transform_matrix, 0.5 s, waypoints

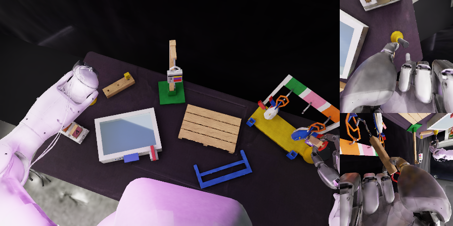R 447 -329 331, 64 41 -65, -77 36 -53, 16, tips -47 -81 193, -46 -108 194, -27 -77 97, -7 -80 91, 11 -88 81. L 500 471 127, -16 47 -87, 94 33 0, 36, tips -50 72 194, -49 116 195, -27 77 97, -6 80 92, 12 87 83. Camera 179 28 1032, 32 10 -94, 28 -96 0
right matrix: -0.018 -0.770 0.638 0.447 -0.836 0.362 0.413 -0.329 -0.549 -0.526 -0.650 0.331; gripper: 0.016; thumb: -0.047 -0.081 0.193; index: -0.046 -0.108 0.194; middle: -0.027 -0.077 0.097; ring: -0.007 -0.080 0.091; little: 0.011 -0.088 0.081
left matrix: -0.288 0.944 -0.160 0.500 0.819 0.330 0.470 0.471 0.496 0.004 -0.868 0.127; gripper: 0.036; thumb: -0.050 0.072 0.194; index: -0.049 0.116 0.195; middle: -0.027 0.077 0.097; ring: -0.006 0.080 0.092; little: 0.012 0.087 0.083

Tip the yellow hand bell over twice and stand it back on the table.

right matrix: -0.018 -0.769 0.638 0.439 -0.835 0.363 0.414 -0.324 -0.550 -0.526 -0.649 0.335; gripper: 0.000
left matrix: -0.289 0.944 -0.160 0.500 0.819 0.330 0.469 0.471 0.496 0.004 -0.868 0.126; gripper: 0.037; thumb: -0.050 0.073 0.194
